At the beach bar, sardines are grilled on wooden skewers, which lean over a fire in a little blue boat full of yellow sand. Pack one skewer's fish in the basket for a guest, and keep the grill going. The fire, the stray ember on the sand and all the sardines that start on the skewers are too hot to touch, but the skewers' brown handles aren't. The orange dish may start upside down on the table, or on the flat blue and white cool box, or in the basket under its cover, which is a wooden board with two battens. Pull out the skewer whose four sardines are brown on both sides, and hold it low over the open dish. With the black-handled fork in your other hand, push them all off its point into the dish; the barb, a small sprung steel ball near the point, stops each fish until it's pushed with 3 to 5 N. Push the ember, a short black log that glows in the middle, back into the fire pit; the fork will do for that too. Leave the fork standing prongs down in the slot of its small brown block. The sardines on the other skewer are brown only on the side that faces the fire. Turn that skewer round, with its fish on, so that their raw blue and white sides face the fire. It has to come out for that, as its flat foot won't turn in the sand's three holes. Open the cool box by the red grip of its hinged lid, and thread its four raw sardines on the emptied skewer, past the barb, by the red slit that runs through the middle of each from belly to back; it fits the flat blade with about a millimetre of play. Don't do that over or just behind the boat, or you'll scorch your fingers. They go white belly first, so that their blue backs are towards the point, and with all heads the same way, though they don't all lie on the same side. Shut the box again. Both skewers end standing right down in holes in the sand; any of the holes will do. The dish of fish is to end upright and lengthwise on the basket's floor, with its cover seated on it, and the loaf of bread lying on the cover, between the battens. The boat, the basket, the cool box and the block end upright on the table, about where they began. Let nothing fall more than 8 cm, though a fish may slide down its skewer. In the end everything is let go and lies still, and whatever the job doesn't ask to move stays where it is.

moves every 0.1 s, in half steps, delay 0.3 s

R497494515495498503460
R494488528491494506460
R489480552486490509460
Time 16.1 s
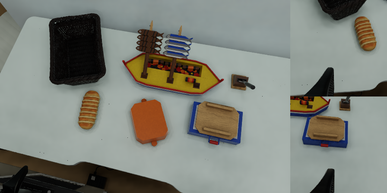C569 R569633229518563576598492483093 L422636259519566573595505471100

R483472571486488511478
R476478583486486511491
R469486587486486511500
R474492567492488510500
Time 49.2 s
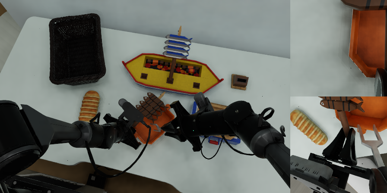C569 R514668284436576506547546424014 L489699291531590529571498430014

R487518507 L512498489498506498490
R490522502 L510498490498506498490
R493524504 L510498490498506500490
R491524506 L508498490498506500490
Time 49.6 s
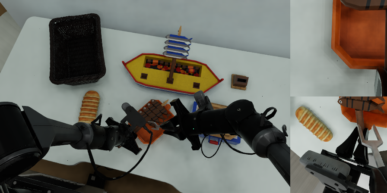C569 R513666285433574507545547424014 L490700288532591525569496428014

R489526507 L508498492498506500490
R489526507 L505498495
R491526506 L503498497
R493522504
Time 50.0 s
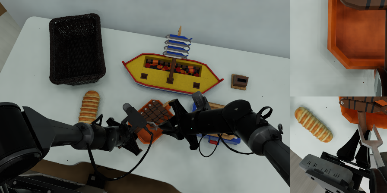C569 R512669285433574506544547424014 L491700287532592524567496426014

R495518503
R496514501
R498512500
R498512500
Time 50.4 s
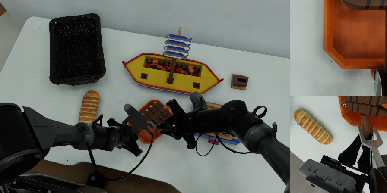C569 R511670286433574507544547424014 L491700287532592523567495426014

R498512500
R498510500
R498506500
hold
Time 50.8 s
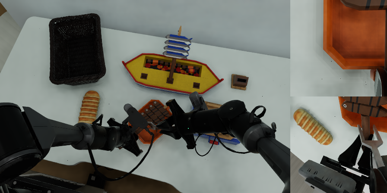C569 R511671286433574506545547424014 L491700287532592523567495426014

hold
hold
hold
R493512504
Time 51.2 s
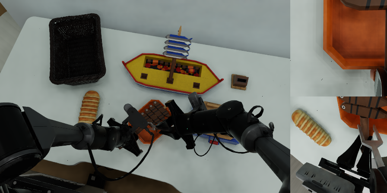C569 R511672286434575506545547424014 L491700287532592523567495426014

R487526507502500498490
R482534510
R480538511
R480538513
R480536513502500498490
R483524508508500490490 L495500495
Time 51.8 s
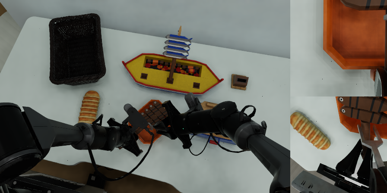C569 R508677287434575506546546424014 L491700287532592523567495426014

R484514502513500483490 L488500491
R487506499516500478490 L482500484
R493502495516500478490 L475502481
R502500500510500481490 L478500483
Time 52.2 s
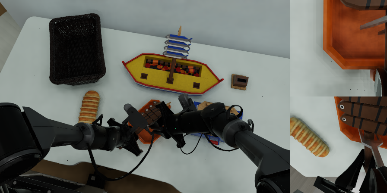C569 R504683289439578509549547426014 L490699286532592523568495426013

R511500504507502486490 L480500482
R516500507504504491490 L475500479
R517498511505504495490 L472500476
R515496511 L467500471
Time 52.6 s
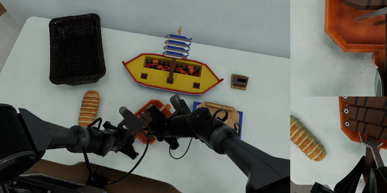C569 R501683287444582511554546429014 L487700283532592522568494427013

R517496513505504497490 L461504462
R522498517505504497490 L456504461
R530500524507506494490 L454506459
R536502531506508492490 L451508454
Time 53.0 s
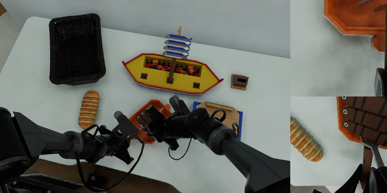C569 R500683286444582509555545430014 L484699280533591524567495426014

R541504538508512490490 L446510451495502503490
R547508545510514490490 L441510448493502506490
R554510549511516487490 L436512443494504508490
R549510544512514489490 L443512449495504507490
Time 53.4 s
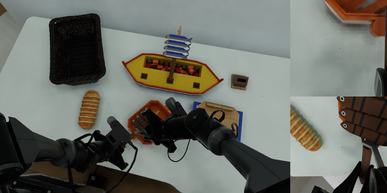C569 R498681283441581505556545431014 L479698275535590526568495427014

R533504529508510492490 L456508461
R525502521505506495490 L464506469
R522502517505506495490 L474506477
R520502516503506495490 L477504481
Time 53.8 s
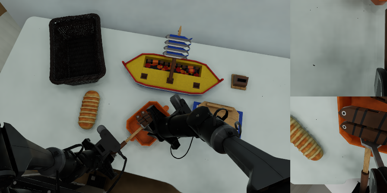C569 R502682287444582510555546430014 L472699269533591524568495426014

R512500508 L482504484
L482502486
R497500495 L482502486
R495498497 L480502482
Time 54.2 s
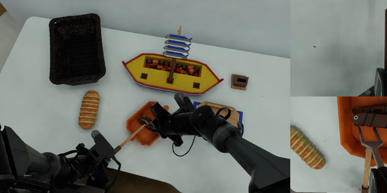C569 R505683291447584515554546430014 L468700266532592523567495426014

R497498497 L484502485
R497498497 L488502491
R495498497 L492502494
R495498497 L493502495
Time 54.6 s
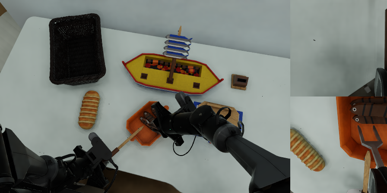C569 R506683291448584515554546429014 L467700264533592524567495426014

R497498497 L493502495
R497500497 L493502495
L493502495
L495502497
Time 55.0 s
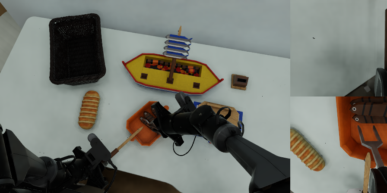C569 R505683290447584514554546429014 L466700264533591524567495426014

hold
hold
hold
R522486507505494497490
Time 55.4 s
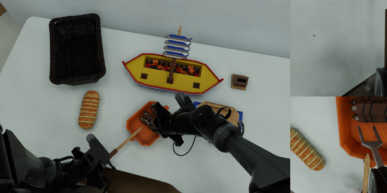C569 R505683290447584514554546429014 L466699264533591524567495426014

R545470516511490493490
R565460524516488488490
R576454530517488484490
R574456528517490484490
R578460527516490482490
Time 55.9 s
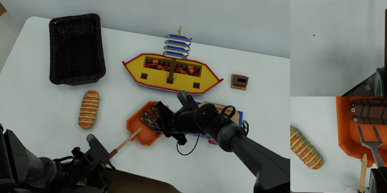C569 R510680291449585515558547433014 L466700264533591524567495426014

R582464527514492482490
R582466528514492480490
R584470528514492478490 L497494507498494498490
R587472530516494478490 L492488512495488497490
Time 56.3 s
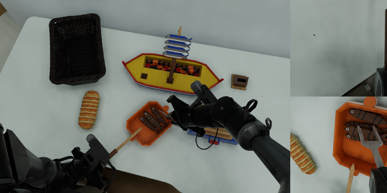C569 R522674295455588519567546442014 L466700264533591524567495426014

R584474528514494478490 L491482516493486495490
R587478530513494477490 L485474524490480494490
R589480529515492474490 L480466531490476494490
R589482529515492474490 L477464534490474494490
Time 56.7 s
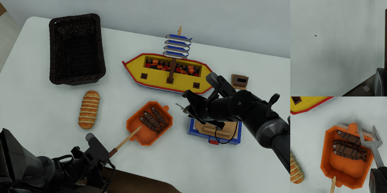C569 R536670299465591523575542448014 L465698265534591524570493429014

R590486533515490474490 L472458539493474495490
R590488537515490474490 L467450546497474497490
R588492537513490475490 L469446552500476498490
R588502537510490473490 L470444558505480503490
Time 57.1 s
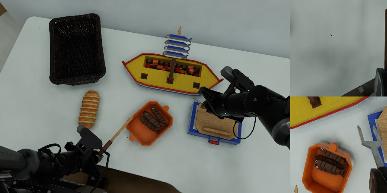C569 R549669303475593526582534455014 L462693270534591524578486439014

R590512537510488471490 L469442560508484508490
R588516537510488471490 L469442560511486512490
R589520541510486473490 L471448554511488514490
R588524546510484473490 L472454547514488515490
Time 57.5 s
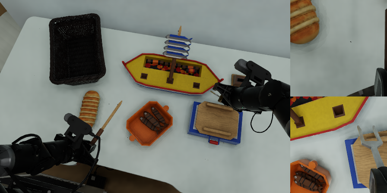C569 R562668308486595529589525463014 L457684278531591529585487448014

R584524545510484473490 L473458543513490513490
R580528543509484475490 L481470533508492508490
R571526541507484478490 L490480521505496505490
R562524539508486480490 L495488513
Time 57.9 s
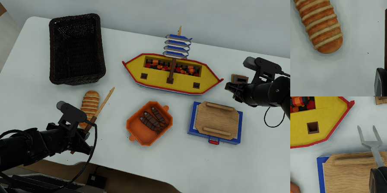C569 R575672313496595531595513472014 L453678285523591535588497452014

R544514529507492486490 L496490509
R535512527504494489490 L498488511
R531512528502496491490 L498490511
R529514528502496491490 L500492508
